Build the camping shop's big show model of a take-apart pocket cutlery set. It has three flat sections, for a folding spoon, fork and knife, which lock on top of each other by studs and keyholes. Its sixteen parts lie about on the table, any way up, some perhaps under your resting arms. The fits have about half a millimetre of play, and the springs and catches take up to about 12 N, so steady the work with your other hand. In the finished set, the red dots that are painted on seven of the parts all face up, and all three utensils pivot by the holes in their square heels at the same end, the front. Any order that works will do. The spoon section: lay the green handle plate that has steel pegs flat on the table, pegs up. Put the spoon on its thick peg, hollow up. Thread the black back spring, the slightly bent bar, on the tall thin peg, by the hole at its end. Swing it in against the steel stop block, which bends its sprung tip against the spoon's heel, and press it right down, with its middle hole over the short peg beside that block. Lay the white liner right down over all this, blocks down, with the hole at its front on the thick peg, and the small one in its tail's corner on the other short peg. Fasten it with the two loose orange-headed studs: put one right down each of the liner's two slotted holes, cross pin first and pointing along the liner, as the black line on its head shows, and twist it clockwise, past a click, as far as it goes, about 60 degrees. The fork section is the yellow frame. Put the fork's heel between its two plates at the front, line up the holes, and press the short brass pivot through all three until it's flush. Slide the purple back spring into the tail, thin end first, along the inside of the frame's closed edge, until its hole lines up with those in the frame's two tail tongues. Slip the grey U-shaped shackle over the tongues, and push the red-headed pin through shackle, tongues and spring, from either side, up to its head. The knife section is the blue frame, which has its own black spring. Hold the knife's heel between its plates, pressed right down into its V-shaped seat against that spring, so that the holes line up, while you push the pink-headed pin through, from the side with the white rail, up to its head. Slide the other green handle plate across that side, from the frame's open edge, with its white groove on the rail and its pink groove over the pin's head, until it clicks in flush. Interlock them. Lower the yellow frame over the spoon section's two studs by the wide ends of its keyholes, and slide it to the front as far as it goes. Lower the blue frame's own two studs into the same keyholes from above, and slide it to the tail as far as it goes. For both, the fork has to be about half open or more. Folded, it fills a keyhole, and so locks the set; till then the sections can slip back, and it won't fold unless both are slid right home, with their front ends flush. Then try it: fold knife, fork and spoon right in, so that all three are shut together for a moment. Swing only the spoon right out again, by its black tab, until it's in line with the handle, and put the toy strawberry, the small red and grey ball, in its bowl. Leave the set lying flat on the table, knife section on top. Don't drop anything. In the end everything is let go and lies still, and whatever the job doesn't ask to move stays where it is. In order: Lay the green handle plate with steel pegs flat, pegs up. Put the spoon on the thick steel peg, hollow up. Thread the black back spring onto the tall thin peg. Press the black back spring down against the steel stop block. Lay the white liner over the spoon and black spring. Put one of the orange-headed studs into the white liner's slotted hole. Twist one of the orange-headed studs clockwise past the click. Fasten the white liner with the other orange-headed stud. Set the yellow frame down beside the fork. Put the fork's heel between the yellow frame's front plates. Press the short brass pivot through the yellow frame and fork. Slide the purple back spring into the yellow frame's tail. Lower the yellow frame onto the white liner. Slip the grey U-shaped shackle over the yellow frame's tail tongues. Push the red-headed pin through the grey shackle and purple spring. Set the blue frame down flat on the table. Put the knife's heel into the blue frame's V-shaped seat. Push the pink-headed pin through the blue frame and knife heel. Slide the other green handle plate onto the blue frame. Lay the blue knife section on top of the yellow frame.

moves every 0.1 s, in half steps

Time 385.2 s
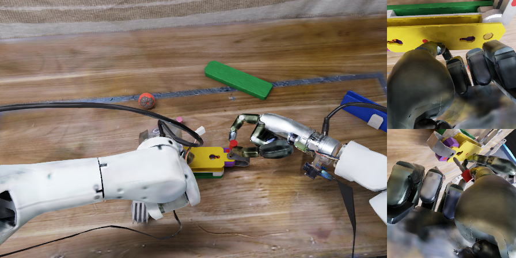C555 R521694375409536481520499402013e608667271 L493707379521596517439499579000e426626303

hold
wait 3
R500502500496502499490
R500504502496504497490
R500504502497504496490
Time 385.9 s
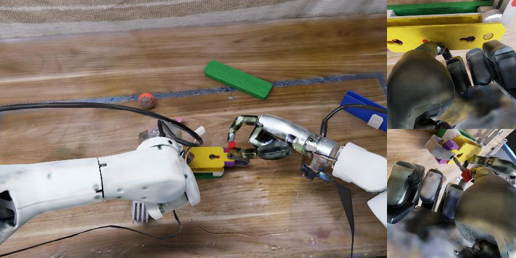C555 R520695375409537482518497402013e608667270 L493707379521596517439499579000e426626303

R502502502497502496490
R506500503
R506502503
R506504503
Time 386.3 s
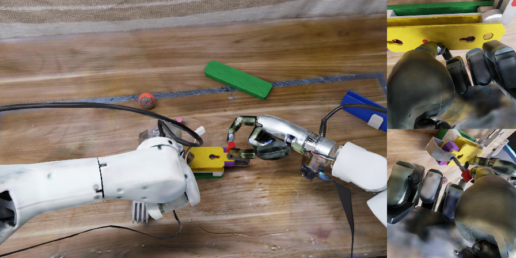C555 R520695375409538482518496402013e608667270 L493707379521596517439499579000e426626303

R506504503
R506504503
R506504503
R506506503
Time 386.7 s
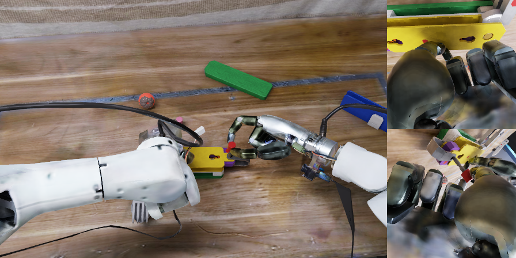C555 R520695375409538482518496402013e608667270 L493707379521596517439499579000e426626303

R506506501
R504506501
R502502498
R500504500
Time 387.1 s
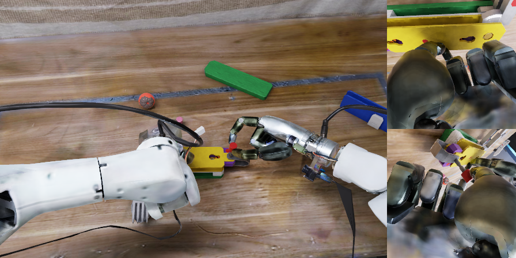C555 R521696375409538482518495402013e608667270 L493707379521596517439499579000e426626303

R500504500
R498504500
R498504500
R498504500
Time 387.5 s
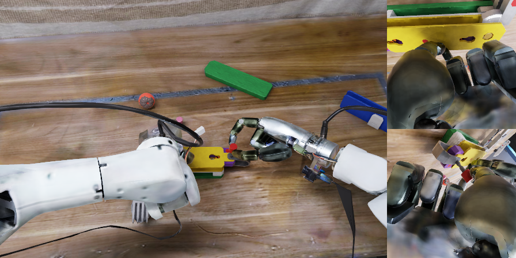C555 R521698375409538482518495402013e608667270 L493707379521596517439499579000e426626303

hold
hold
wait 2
R498504500
R498512500
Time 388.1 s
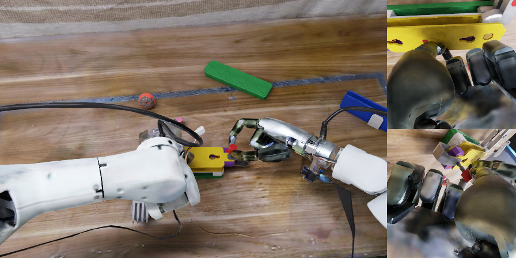C555 R521698375409538482518496402013e608668270 L493707379521596517439499579000e426626303

R500516500
R500520500
R500520500
R500522500
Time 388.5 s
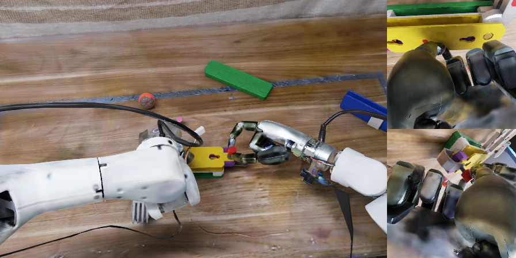C555 R521701375409538482518496402013e606668271 L493707379521596517439499579000e425626303

R500516500498500498514
R500510500498500498512
R500510500498500498510
hold
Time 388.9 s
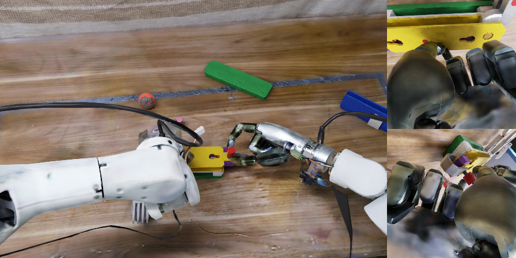C555 R521703375410539482518495402020e606668271 L493707379521596517439499579000e425626303

hold
hold
R514478502
R527458506
R525466507
